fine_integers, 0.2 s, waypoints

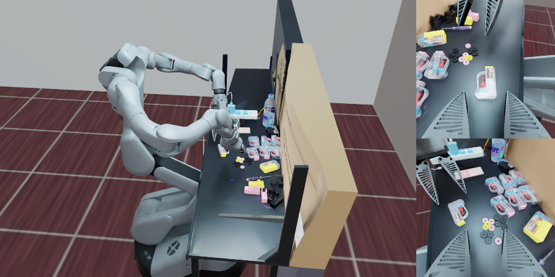R 487 15 94, 15 55 -82, 97 -26 0, 74. L 410 183 53, 14 -55 -82, -97 -25 0, 82. Camera 511 -1551 1239, -9 82 -56, 99 10 0
48660,1497,9435,-21383,-16368,-6717,7364,41012,18263,5325,21287,-16478,6659,8247

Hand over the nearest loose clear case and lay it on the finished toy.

48642,1482,9415,-21381,-16375,-6701,7546,41177,17545,4217,21294,-16483,6666,8332
